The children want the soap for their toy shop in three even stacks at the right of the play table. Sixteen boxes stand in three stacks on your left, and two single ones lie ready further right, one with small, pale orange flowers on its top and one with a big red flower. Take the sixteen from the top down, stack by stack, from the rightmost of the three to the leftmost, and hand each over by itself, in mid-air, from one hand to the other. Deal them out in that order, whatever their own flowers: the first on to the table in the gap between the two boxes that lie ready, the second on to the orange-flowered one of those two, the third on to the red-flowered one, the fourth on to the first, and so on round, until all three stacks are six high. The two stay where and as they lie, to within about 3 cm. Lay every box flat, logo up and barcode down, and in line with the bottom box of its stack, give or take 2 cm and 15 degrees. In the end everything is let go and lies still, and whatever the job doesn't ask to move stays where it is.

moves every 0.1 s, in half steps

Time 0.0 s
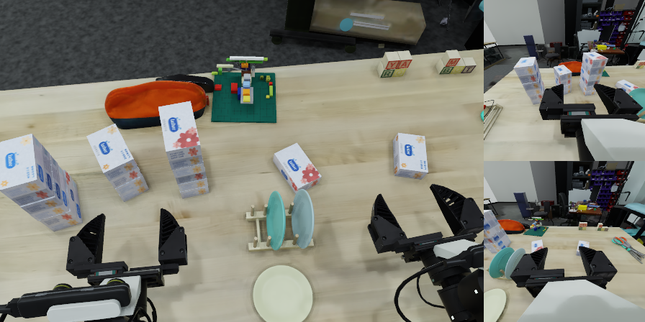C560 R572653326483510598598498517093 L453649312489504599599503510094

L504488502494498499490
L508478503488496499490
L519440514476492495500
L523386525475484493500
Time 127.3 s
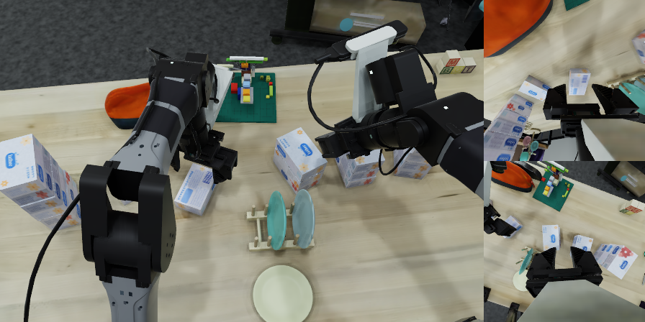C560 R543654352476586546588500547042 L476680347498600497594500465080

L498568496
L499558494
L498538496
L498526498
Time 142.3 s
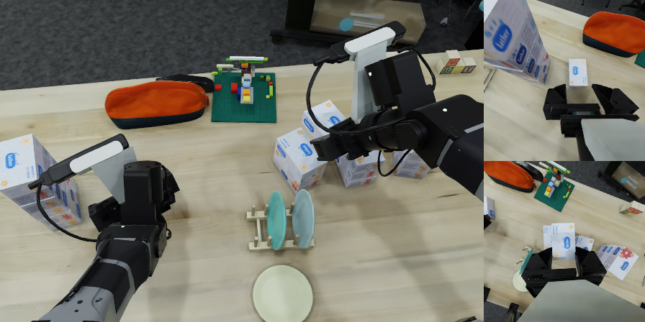C560 R542654352475585546588499548058 L441679337460566564585501552080

R445526492 L487532525
R427540488 L489546527
R445552492500506502490 L494552521
R471568487496510500490 L500550516496506498500
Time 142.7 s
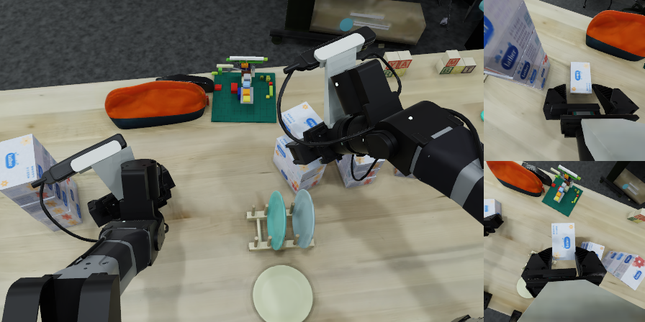C560 R531657352473583548587499550058 L437685341458564564584501554080

R496570483490510497490 L503532512498506498500
R504562482490508497490 L505522509498506498500
R502542486494506499490 L507512505500506498500
R500532486494504499490 L509506505502506498500
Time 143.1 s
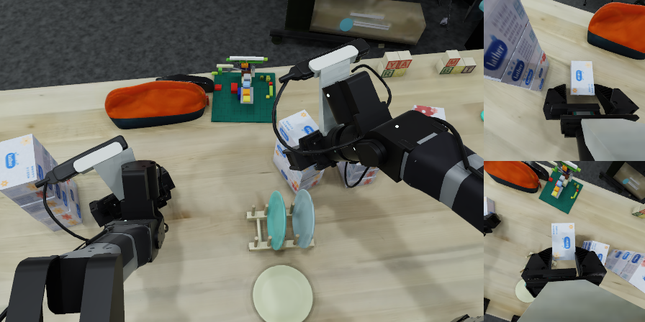C560 R531662352475584548588499547058 L437688342459565564585502553080

R500528484494502499490 L510504503500506498500
R500528484 L508506499
R500528484 L508506499
R500528484 L508506499
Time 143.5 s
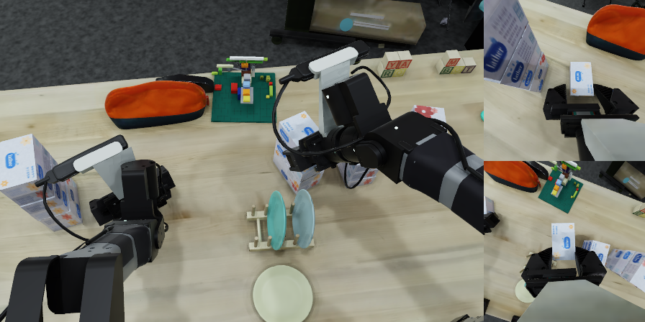C560 R532664351476585547588499547058 L437688343459564565585501552080

R498522486 L508506499
R497512492 L506506499
R498504498 L502504496
R500504498 L502504498
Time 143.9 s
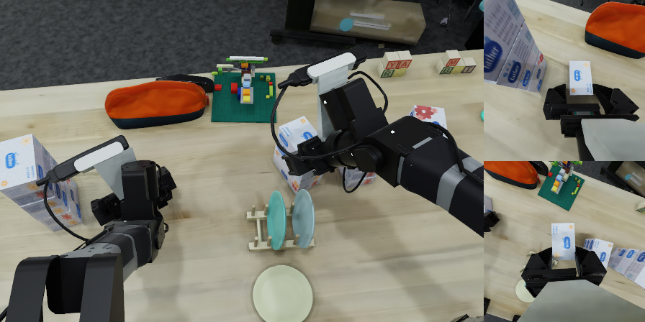C560 R531665350476585546588500547058 L438689343461565565586501551080

R500504498
hold
hold
hold
R500502498500500500533 L500500500502500500462
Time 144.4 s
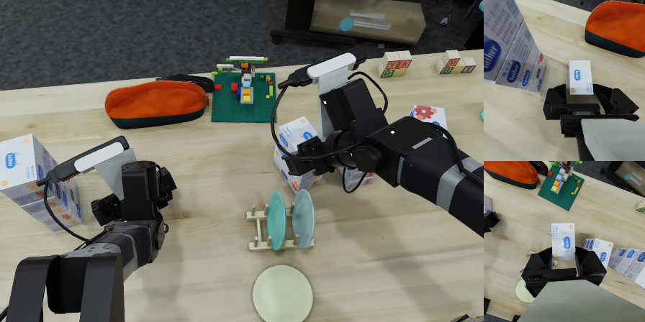C560 R531666350476585546589500546064 L438689343461565565586501551070

R500502498500500500533 L500498500502500500462
R500500498500500500521 L500498500500498500482
L500498500500498500485
L500498500500498500485
R500496502 L500498500500500500486
R500492498 L500486498
R503490494 L503472494502498500490
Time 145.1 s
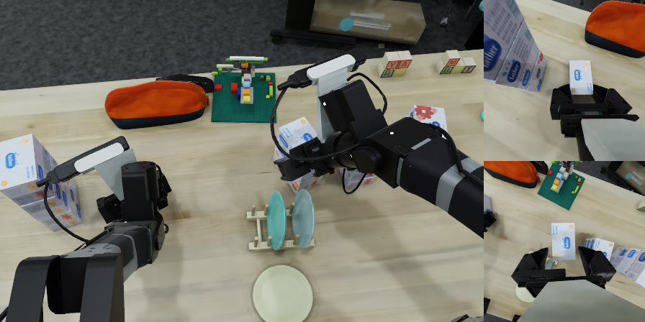C560 R531666350476586546589500547090 L438689342461566565586501551057

R505476489 L517436490502510498490
R510462483 L531404491502522498490
R512444479 L552374500508546497490
R510424483508500503500 L571350516516568498490
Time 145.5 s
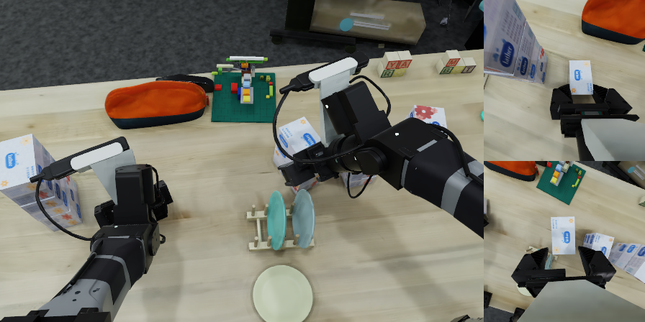C560 R534665345478588542588500547090 L442682334470573562591504540057

R505414489509500505494 L586340522519582496490
R503406492511500505494 L594344519519588496490
R501408488511496507500 L607354512516594498490
R502412484511492507500 L614358507518596498490
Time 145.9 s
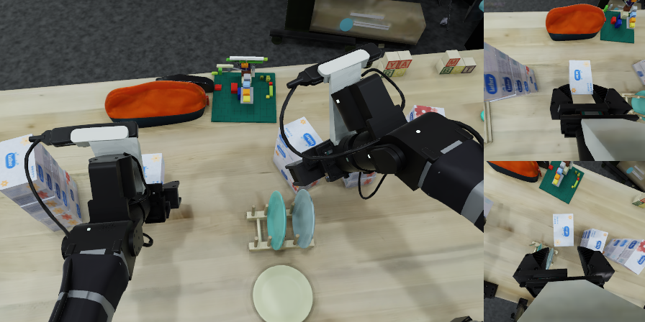C560 R535657342478588542588500547085 L455667332499576565600500502057

R501416478513470508500 L620360504521598496490
R497418472513450510500 L621360500521596496490
R494422463515428512500 L625364496523596497490
R492424461515416514500 L631370497523598497490
